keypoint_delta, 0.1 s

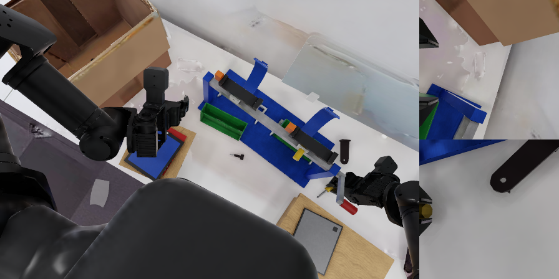R 427 946 23, -19 98 6, 62 16 -77, 17. L -100 724 264, 17 74 66, 98 -7 -17, 60. Camera 966, 0 98 20, 100 0 0

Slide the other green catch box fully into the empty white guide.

R500500500511503487490497513 L520528479502494502513492508
